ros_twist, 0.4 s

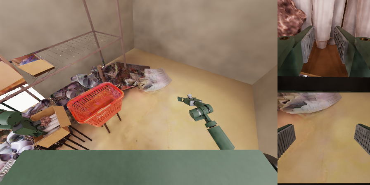R 681 -419 602, 76 -1 -65, -1 -100 0, 85. L 352 679 644, 16 16 -97, -69 -69 -23, 31. Base. Camera 113 1 1320, 66 1 -75, 0 -100 -1

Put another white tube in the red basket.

right_twist: {linear: {x: 0.000, y: 0.000, z: 0.000}, angular: {x: 0.00, y: 0.00, z: 0.00}}
right_gripper: {position: 0.085}
left_twist: {linear: {x: 0.005, y: 0.003, z: -0.012}, angular: {x: -0.19, y: 0.20, z: 0.00}}
left_gripper: {position: 0.025}
cmd_vel: {linear: {x: 0.000, y: 0.000}, angular: {z: -0.004}}
